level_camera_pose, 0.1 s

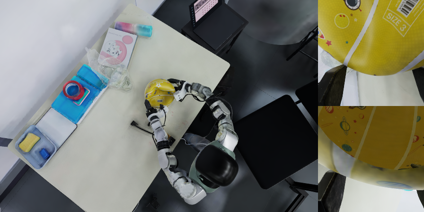R 68 1207 431, -80 47 37, -34 -87 36, 64. L -57 1204 308, -32 45 84, 35 88 -34, 64. Camera 1284, 0 97 24, 100 0 0
R517802358420547537466413536064 L486801327468545584535588466064

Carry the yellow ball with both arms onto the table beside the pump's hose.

R515799356419548533464414536063 L488799328471546584536586465063
